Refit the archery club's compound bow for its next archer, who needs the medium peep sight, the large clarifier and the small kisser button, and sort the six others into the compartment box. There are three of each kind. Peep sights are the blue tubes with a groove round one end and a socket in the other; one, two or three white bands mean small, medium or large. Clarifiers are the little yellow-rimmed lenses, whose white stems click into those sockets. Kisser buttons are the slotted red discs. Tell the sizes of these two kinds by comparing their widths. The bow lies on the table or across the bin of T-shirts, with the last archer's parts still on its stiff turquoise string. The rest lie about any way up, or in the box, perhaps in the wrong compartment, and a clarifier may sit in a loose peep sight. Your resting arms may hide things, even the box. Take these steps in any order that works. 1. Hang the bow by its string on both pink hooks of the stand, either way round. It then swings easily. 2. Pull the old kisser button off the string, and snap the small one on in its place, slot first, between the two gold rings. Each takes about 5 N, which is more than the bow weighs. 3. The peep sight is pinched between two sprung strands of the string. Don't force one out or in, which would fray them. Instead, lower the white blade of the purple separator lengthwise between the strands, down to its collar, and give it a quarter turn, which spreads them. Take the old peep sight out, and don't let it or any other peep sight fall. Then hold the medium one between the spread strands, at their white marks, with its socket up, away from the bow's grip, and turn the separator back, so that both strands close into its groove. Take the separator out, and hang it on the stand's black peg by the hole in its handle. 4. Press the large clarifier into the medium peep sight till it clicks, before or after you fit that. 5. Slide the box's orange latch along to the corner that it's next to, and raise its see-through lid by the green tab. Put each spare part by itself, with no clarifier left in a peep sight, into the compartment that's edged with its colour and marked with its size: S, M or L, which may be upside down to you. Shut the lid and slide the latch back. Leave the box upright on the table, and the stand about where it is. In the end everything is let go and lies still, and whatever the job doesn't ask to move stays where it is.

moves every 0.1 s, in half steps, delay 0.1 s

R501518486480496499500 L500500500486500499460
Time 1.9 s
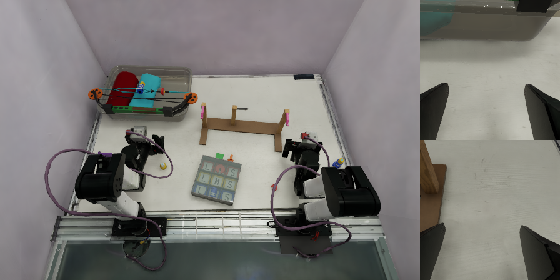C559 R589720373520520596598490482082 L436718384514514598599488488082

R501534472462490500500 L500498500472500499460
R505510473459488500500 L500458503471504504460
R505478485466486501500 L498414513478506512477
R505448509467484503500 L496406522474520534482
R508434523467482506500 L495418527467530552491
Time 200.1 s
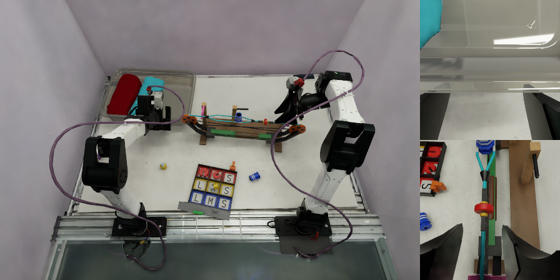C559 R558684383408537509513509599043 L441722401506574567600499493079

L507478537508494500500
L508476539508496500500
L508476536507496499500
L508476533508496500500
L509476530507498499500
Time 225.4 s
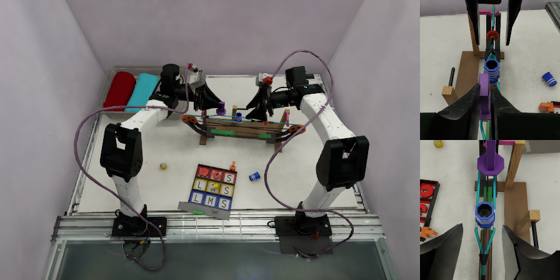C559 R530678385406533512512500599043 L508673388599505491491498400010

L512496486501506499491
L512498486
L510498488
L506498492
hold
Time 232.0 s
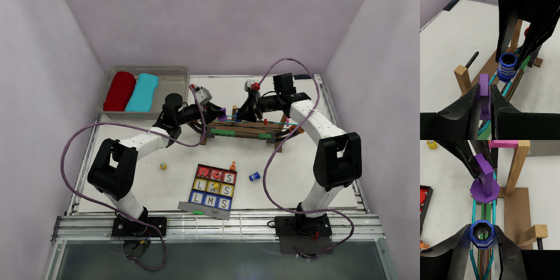C559 R522686386406532512512499599024 L510681387591504541541498409010

L495500513500466500491
L494500511499466499491
L491500511499466499491
L491500511499468499491
L491502511500468500491
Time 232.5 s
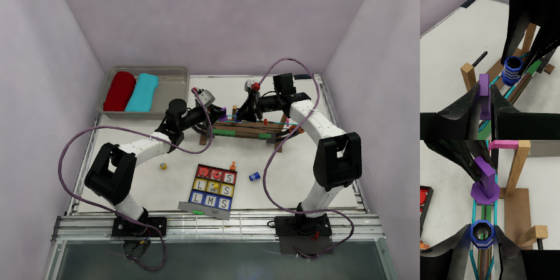C559 R522686386406532512512499599024 L511681388584504554554498416010

L490502512500468500491
L488500511500466500491
L488502511500466500491
L487502509499466499491
L485500511499466499491
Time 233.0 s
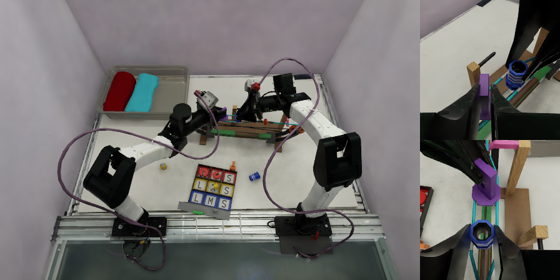C559 R522686386406532512512499599024 L511681388576505565565499424010

L484502509499466499491
L484502509499466499491
L483502511500466500491
L481502509500466500491
L481502509501466499491
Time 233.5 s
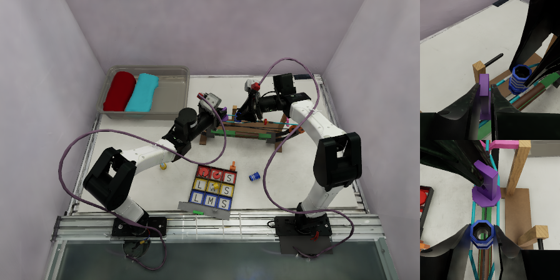C559 R522686386406532512512499599024 L511681388567505574574498433010

L478502509499466499491
L478502509499466499491
L478502509499466499491
L478502509500464500491
L478502509500464500491
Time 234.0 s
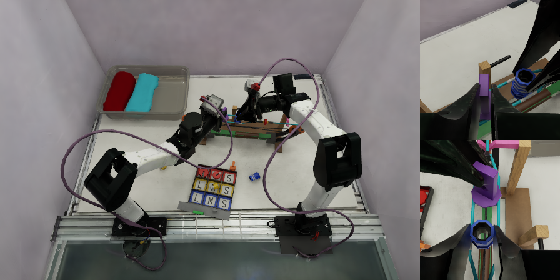C559 R522686386406532512512499599024 L511681388557504582582498443010

L480502510500464500491
L480500510499464499491
L480500513500464500491
L481500515500464500491
L482500516500464500491
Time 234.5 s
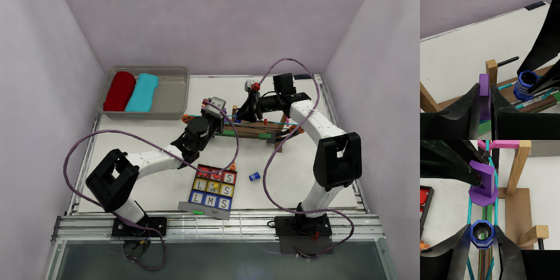C559 R522686386406532512512499599024 L511681388545504589589498455010

L484502515500464500491
L484500512499464501491
L485500511499466501491
L487502509499468501491
L491500508499472501491
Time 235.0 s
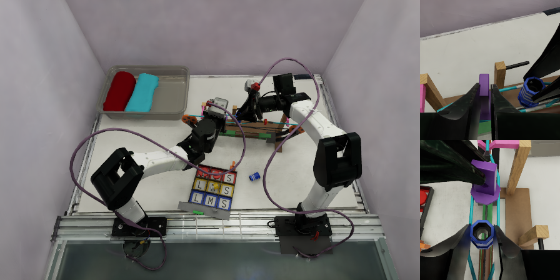C559 R522686386406532512512499599024 L510681389532504595595498468010

L495500507499478501491
L495500507499482501491
L497500506497486500491
L497500506497490500491
L497500506499492501491
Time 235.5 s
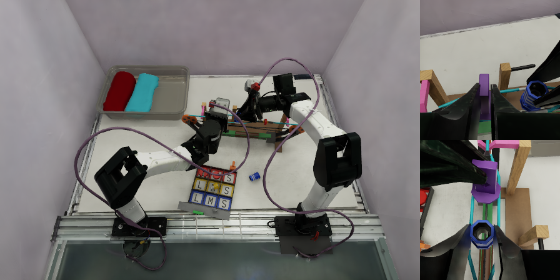C559 R522686386406532512512499599024 L510681389526504597597498475010

L497500506500492500491
L497500506499492501491
L497500506499494501491
L498500504
hold
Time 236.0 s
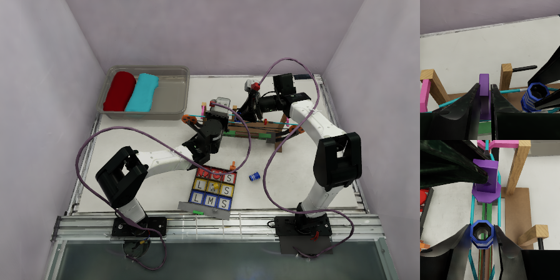C559 R522686386406532512512499599024 L510681389523505597597498477010

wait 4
R497500503
R496500504
R496498504
R496498504
R496498504
R496498504
R496498504
R496498504
R496498504
R496498504
R496498504
R497498506
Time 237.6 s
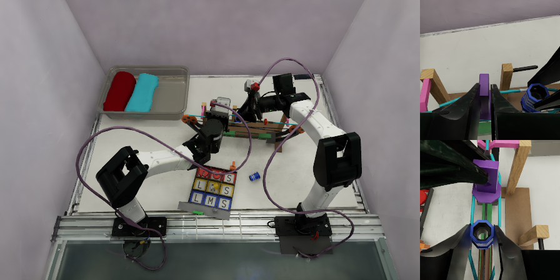C559 R521686386406533512512499599024 L510681389523505597597498477010

R498496504
R498496504
R500496503
R500496503
hold
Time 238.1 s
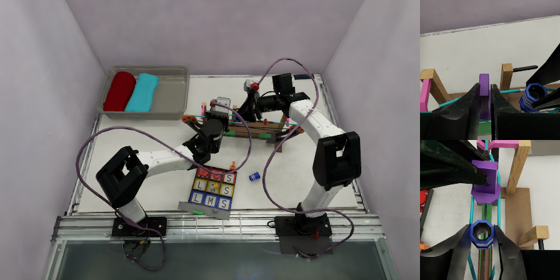C559 R521686386406533512512500599024 L510681389523505597597498477010

R507498505
R512498508501502499490
R511500506
R511502503
R508504500
R508504500
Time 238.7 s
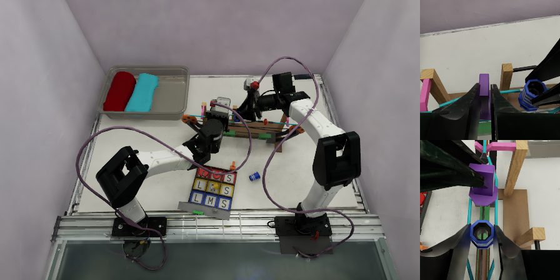C559 R521685387406532512512499599024 L510681389523505597597498477010

R508504500
R508504500
R507504499
R507504499
R506504500
R503502500
hold
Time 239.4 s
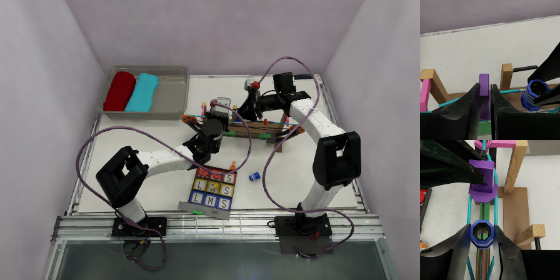C559 R522685387406533512513499599024 L510681389523505597597498477010

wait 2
R493502495
R488504492499498501490
R488504492
R492504494
R492504494
R492504494
R492504494
R492504494
R493504493
R495504494
R497504494
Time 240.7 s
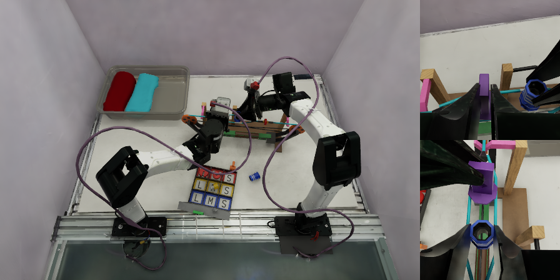C559 R521686387406533512512498599024 L510681389523505597597498477010

R500502494
R499500496
hold
R500496497
R501496499
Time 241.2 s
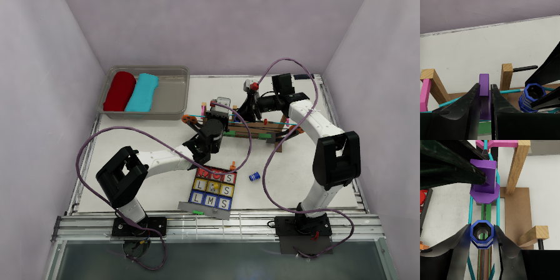C559 R521687387406533512513500599024 L510681389523505597597498477010

R501496499
R501496499
R501496499
R501496499
R501496499
R501492499
R502488496
R502482496
R503476497
R501470499
R500464500
R500464500
R500468500
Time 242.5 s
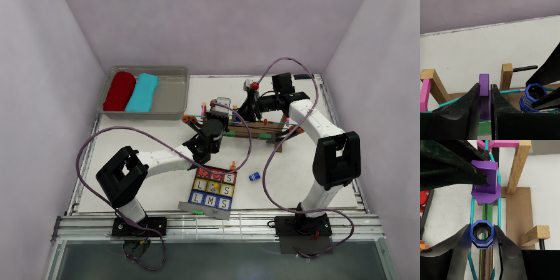C559 R521686386406533512513501599024 L510681389523505597597498477010

R500472503
R500472500
R500472500
R499472501
R499474501
R499476499
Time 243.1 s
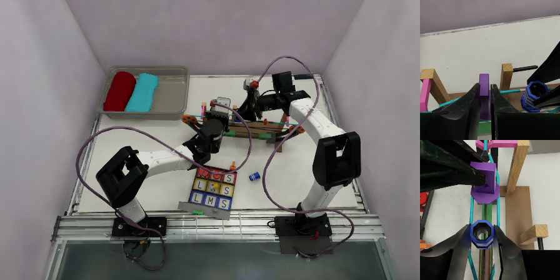C559 R521684387407534512513500599024 L510681389523505597597498477010

R499488499
hold
R500508500
R500508503
R500510503
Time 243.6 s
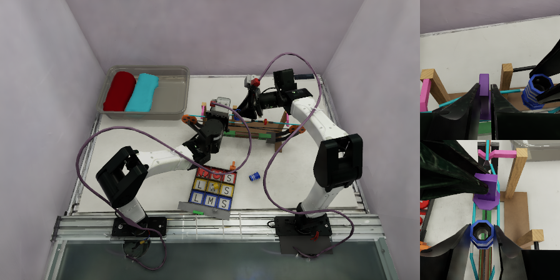C559 R521681386406532512512499599024 L510681389523505597597498477010

R501510504
R501510504
R500510503
R500508503
R500508503
R500508503
R504500502
R507492502497502500490
R511476498
R510458493
R519450488499502499490
R526450481500504500490
R543462464501508499490
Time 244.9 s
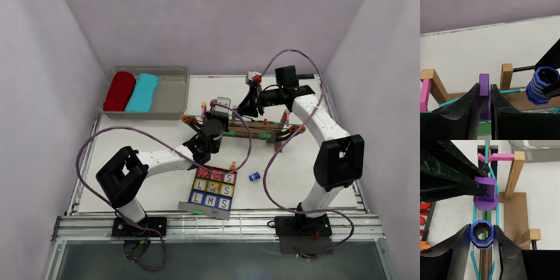C559 R523677386406533513513500599024 L510681389523505597597498477010

R556468451501510499490
R571470432504512499490
R581478420501514499490
R589498416499516499490
R589512416499518499490
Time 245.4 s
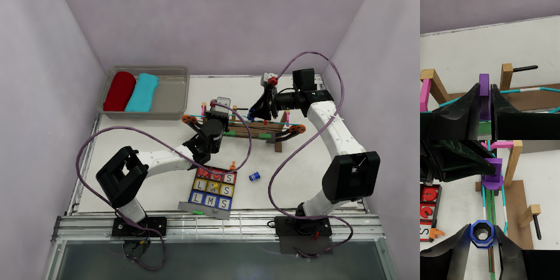C559 R536672378408533523523498597024 L510681389523505597597498477010

R581530420499518499490
R573542422499516499490
R568552429499514499490
R568558432499514499490
R569570439500514497490
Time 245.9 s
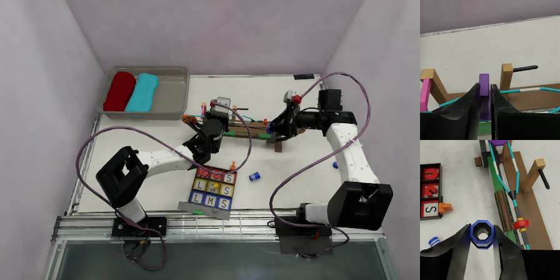C559 R553679366413534536537497593024 L510681389523505597597498477010

R568578443500516497490
R556584454503514497490
R545586464504514499490
R531588474504510499490
R525586485507510499490
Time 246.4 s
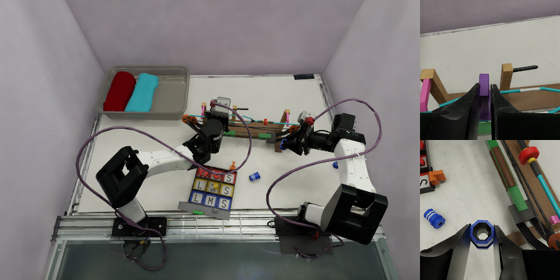C559 R565696358419536546549499587024 L510681389523505597597498477010

R521586497509510498490
R521586502509510498490
R520580504507508499490
R518576505503508500490
R513564502501506501490
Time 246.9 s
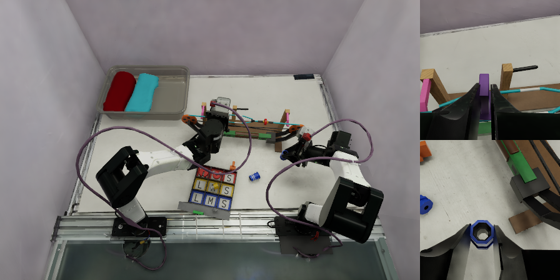C559 R569712357422536551554498584024 L510681389523505597597498477010

R507554499
R503542497
R499536496500502503490
R497532494
R496530493
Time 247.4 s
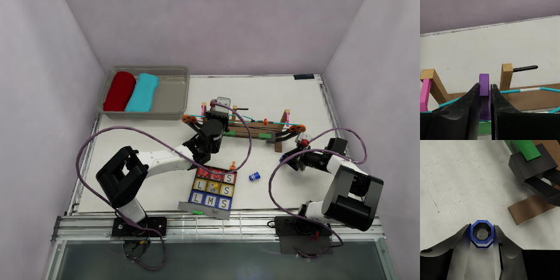C559 R570720358423536553556496583024 L510681389523505597597498477010

R496528493
R495526491496502504490
R495524488494502505490
R493522487493502504490
R492518486491500505490
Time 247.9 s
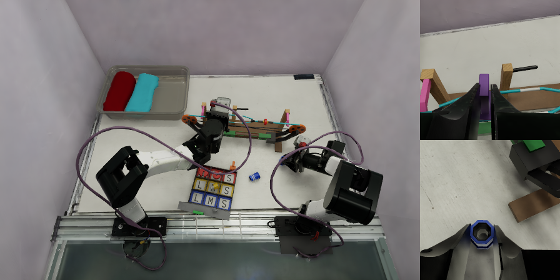C559 R570724358423536553556496583024 L510681389523505597597498477010

R493514487491500505490
R493510487493502504490
R493508487494502505490
R495506488496502504490
R493506487494502503490
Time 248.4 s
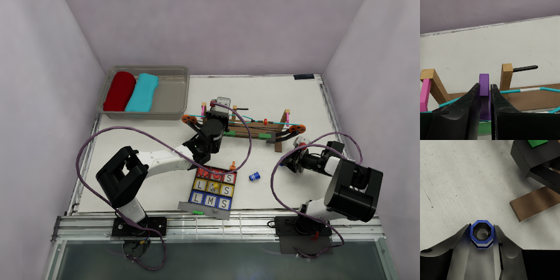C559 R570725358423535553556496583024 L510681389523505597597498477010

R493506487493500504490
R495506488493500504490
R498506489494502503490
R498506491
R498506491
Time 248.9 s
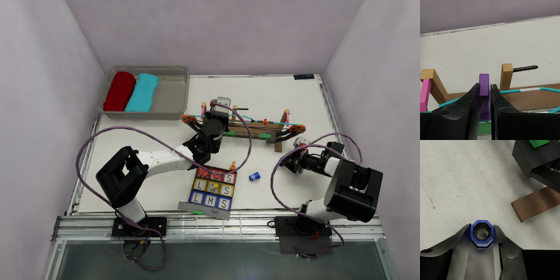C559 R569725357423534553556497583024 L510681389523505597597498477010

R499506496
R500506497
R500504497
R503504497
R503504497
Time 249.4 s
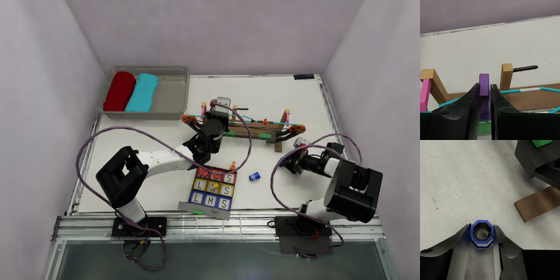C559 R569725356422534553556499583024 L510681389523505597597498477010

R501504499
R501504499
R501504499
R503504500
R503504500
R501504499
R503504500497500497522
R503504500497500497522
R503504500497500497522
R500494506
R498488510508498503500
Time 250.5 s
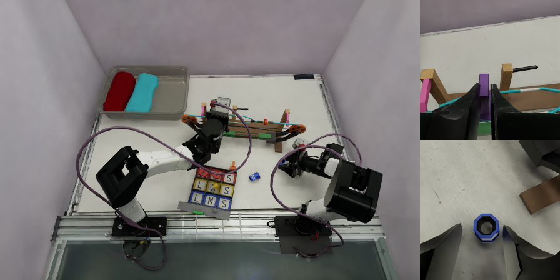C559 R570727355424539552557502582045 L510681389523505597597498477010

R500488511510498502500
R500488511510498502500
R498488510508496503500
R497488508508496503500
R499486501506496503500
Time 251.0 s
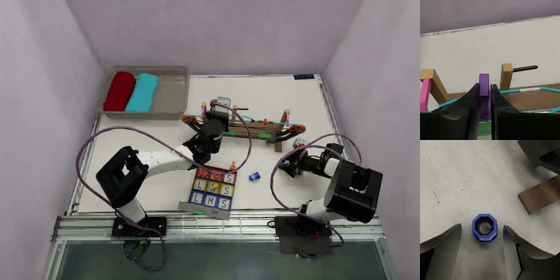C559 R570727355424538552557502582045 L510681389523505597597498477010

R500480497506496503500
R503476494
R506470492
R510458488501496501500
R512448484
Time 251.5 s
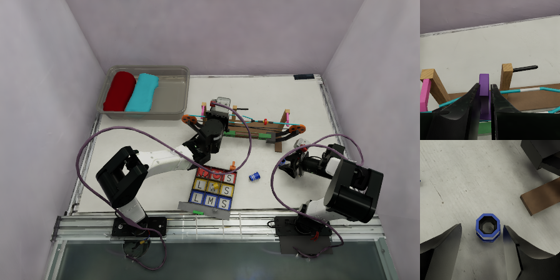C559 R570725354423536552556501583045 L510681389523505597597498477010

R514448482499494496500
R508454476495492491500
R498468477488484478500
R494482479485478465500
R491492476481472447500
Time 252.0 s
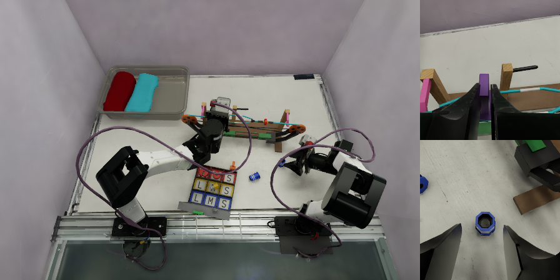C559 R572717354423540549552498585045 L510681389523505597597498477010

R488498473477466434500
R493494469478462423500
R500492467478462414500
R504496466480464413500
R507498466481468411500
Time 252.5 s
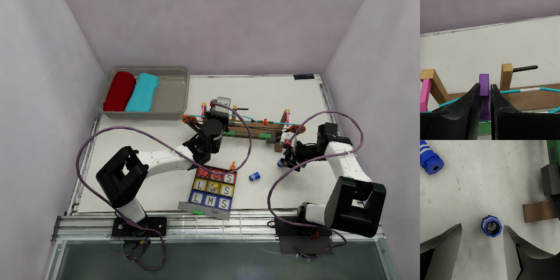C559 R565714351434571524521487597045 L510681389523505597597498477010

R508506471484472414500
R509510478488474416500
R508518485491474416500
R505524490494476416500
R502520496502476417500
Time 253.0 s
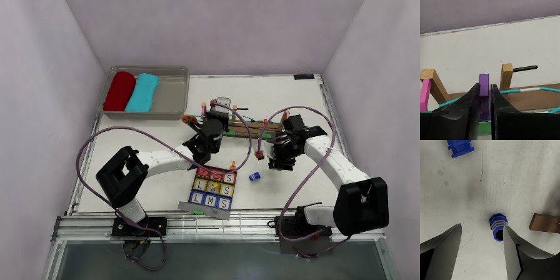C559 R558718346467594504488491599045 L510681389523505597597498477010

R500510503511476420500
R490506504516478428500
R480504505518480437500
R477508499516486450500
R479506498513490461500
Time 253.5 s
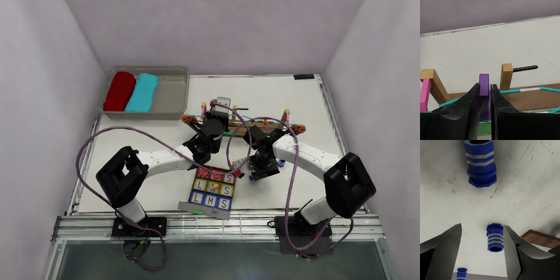C559 R550724343502600502463499593045 L510681389523505597597498477010

R489500502511496474500
R493494507511498479500
R502488511511500485500
R505486512510500488500
R509484513510502491500
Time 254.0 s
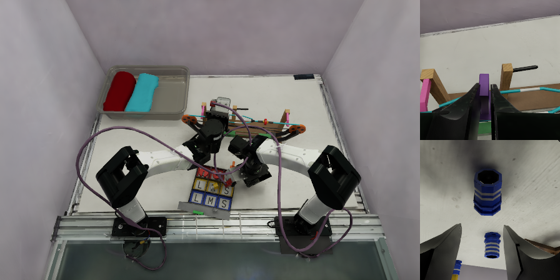C559 R546726341510599503459502591045 L510681389523505597597498477010

R512484513510502491500
R511484512510502491500
R511484512510502491500
R508486512509502492500
R508488509506500495500
R508492503
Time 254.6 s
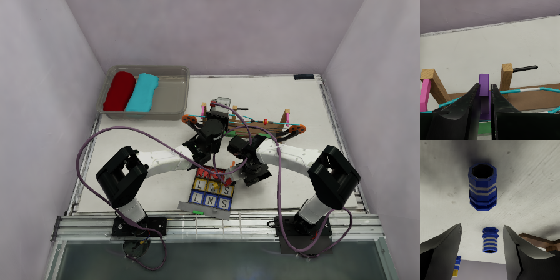C559 R547725343512599507460499592045 L510681389523505597597498477010

R507496499
R504498499
hold
hold
hold
